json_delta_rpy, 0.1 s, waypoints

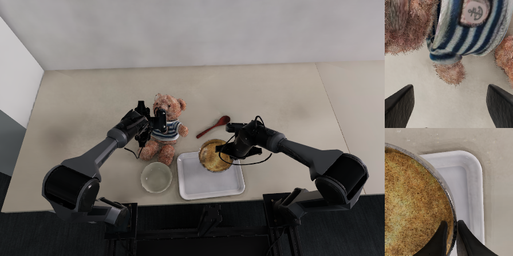R 191 -129 106, 3 8 -100, -7 -99 -8, 8. L 320 207 148, 46 6 -88, -89 1 -47, 69. Camera -120 47 945, 46 -3 -89, -4 -100 1

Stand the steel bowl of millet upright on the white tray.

{"right": {"position": {"x": -18.1, "y": 13.7, "z": 3.6}, "rotation": {"roll": 2.1, "pitch": -1.9, "yaw": 4.7}, "grip": 0.00}, "left": {"position": {"x": -1.0, "y": 0.2, "z": -1.5}, "rotation": {"roll": 0.2, "pitch": 0.6, "yaw": 0.1}, "grip": 0.71}}
